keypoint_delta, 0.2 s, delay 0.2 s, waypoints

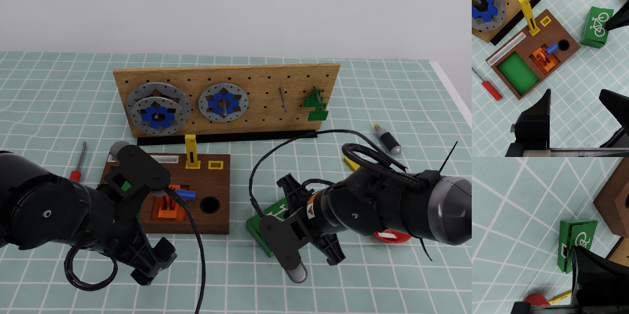R 108 504 258, -21 94 28, -53 -35 77, 2. L -112 426 201, 25 92 30, 75 1 -66, 87. Camera 551, 2 78 63, 100 -3 0

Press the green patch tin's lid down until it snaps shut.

R503518497499499500504503493 L500500501503500495496500502
